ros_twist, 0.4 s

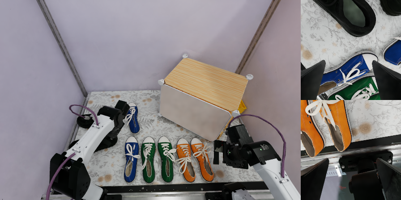R 130 -282 170, 33 -3 -94, -18 -98 -4, 86. L 280 266 176, 26 47 -84, 89 -46 2, 85. Camera -110 64 894, 66 -1 -75, -2 -100 0

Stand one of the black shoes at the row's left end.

right_twist: {linear: {x: 0.000, y: 0.000, z: 0.000}, angular: {x: 0.00, y: 0.00, z: 0.00}}
right_gripper: {position: 0.087}
left_twist: {linear: {x: 0.083, y: 0.185, z: -0.071}, angular: {x: 0.05, y: -0.02, z: 1.07}}
left_gripper: {position: 0.086}
